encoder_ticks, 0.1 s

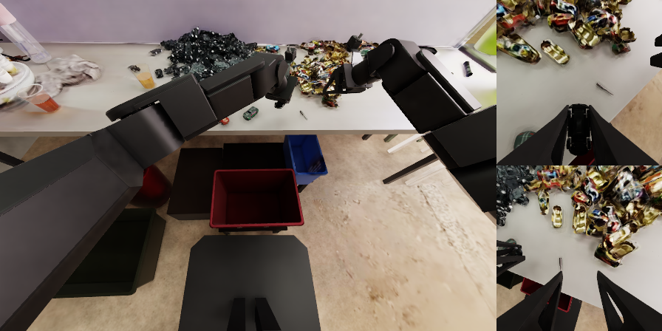R joints -50 40 42 -81 -65 -9 71, 687 -261 94, 44 29 -85, 29 -94 -18, 53. L joints 61 -3 -67 67 64 21 -58, 681 -106 64, 36 -45 -81, -57 -80 19, 30. Torso joints 124. Base. Camera 217 27 424, 49 -2 -87, 0 -100 2
1478,2497,2523,1130,1308,1942,2852,53,2739,2016,1287,2807,2778,2291,1387,30,124,0,0,2048

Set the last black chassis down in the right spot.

1454,2506,2574,1124,1362,1938,2845,55,2758,2035,1238,2786,2743,2285,1369,26,124,0,0,2048
